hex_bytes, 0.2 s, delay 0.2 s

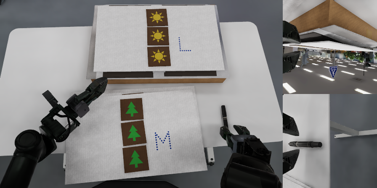R 348 826 181, 6 79 61, -100 8 0, 33. L -133 767 348, 66 5 75, 0 -100 6, 19. Camera 867, 1 93 36, 100 -1 0

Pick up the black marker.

81C8078278098047F6B08800800800800800800CC2
